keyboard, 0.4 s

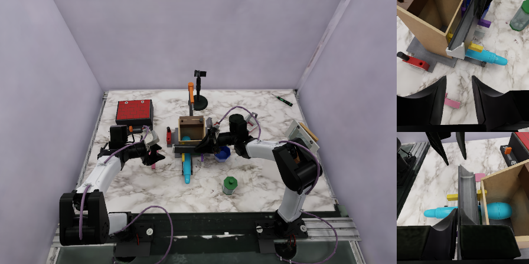R 9 815 465, -99 14 -8, -7 10 99, 3. L -143 813 443, 84 39 37, 40 0 -92, 41. Camera 954, 1 83 56, 100 -2 0

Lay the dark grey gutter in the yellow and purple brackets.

R> w1 x3
